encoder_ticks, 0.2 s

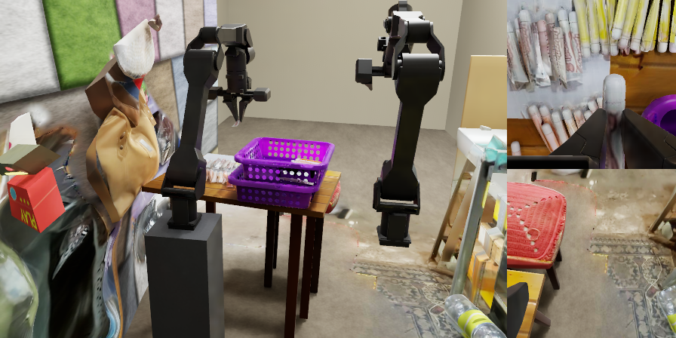R joints -1 71 73 -45 -1 -1, 353 -234 269, 74 0 -67, 0 -100 0, 86. L joints -6 117 115 -83 0 -2, 403 185 159, 8 -2 -100, -8 -100 1, 6. Camera -917 -84 456, 93 16 -32, 17 -99 0
2035,2855,2883,1539,2038,2041,86,1976,3381,3356,1100,2053,2031,6

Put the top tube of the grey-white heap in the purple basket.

2035,2855,2883,1539,2038,2041,86,1880,3330,3308,1062,2051,1939,0
